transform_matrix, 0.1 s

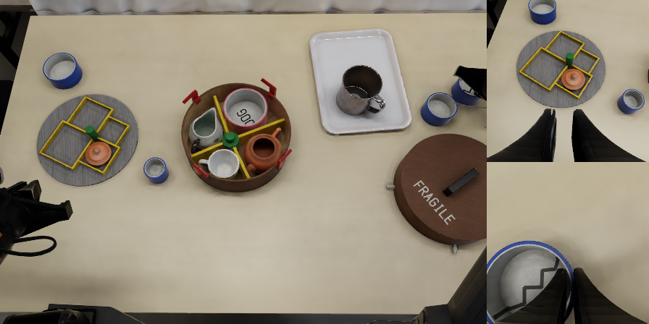R 518 -513 38, 43 -23 -87, -47 -88 0, 7. L 198 320 245, 73 10 -68, 13 -99 -1, 15. Camera 8 -16 849, 37 3 -93, 3 -100 -1
right matrix: 0.771 -0.471 0.428 0.518 -0.410 -0.882 -0.232 -0.513 0.487 0.003 -0.874 0.038; gripper: 0.007
left matrix: 0.674 0.128 0.727 0.198 0.083 -0.992 0.098 0.320 0.734 -0.005 -0.679 0.245; gripper: 0.015

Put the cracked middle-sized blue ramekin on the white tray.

right matrix: 0.769 -0.461 0.442 0.525 -0.399 -0.887 -0.231 -0.506 0.499 0.001 -0.867 0.068; gripper: 0.000
left matrix: 0.674 0.129 0.727 0.198 0.083 -0.992 0.099 0.321 0.734 -0.007 -0.679 0.245; gripper: 0.014
